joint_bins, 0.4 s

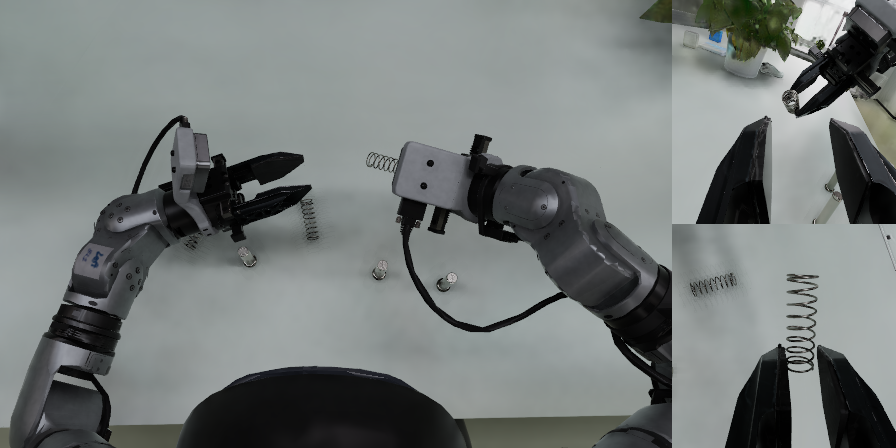R joints -42 -56 30 -29 24 48 35, 304 -68 133, 43 58 -69, 90 -25 35, 16. L joints -24 42 -17 5 -57 10 -56, 290 46 156, 28 -95 13, -91 -23 34, 32. Camera 99 7 718, 24 0 -97, 0 -100 0

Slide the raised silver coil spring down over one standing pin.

126 134 130 121 127 133 120 0 128 128 128 128 128 128 128 103
